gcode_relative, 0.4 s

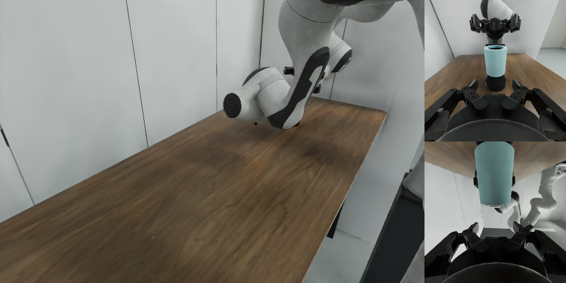R 482 -320 194, 6 99 14, -100 6 0, 85. L 489 -244 68, -6 -94 -34, -100 7 -1, 85. Camera 129 636 447, 54 -69 -48, -79 -61 -1

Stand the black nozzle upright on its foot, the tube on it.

T2 G91 G1 X-0.1 Y3.1 Z2.0 A0.0 B0.0 C0.0 S85.0
